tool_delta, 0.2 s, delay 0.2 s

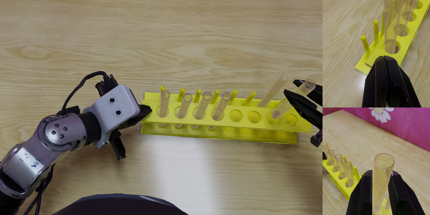R 191 503 158, -62 37 69, 76 4 65, 15. L -27 620 157, 75 55 37, 43 2 -90, 0. Camera 715, 0 97 26, 100 0 0

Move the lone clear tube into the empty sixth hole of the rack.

R509484512500500500485 L492501501499497498500
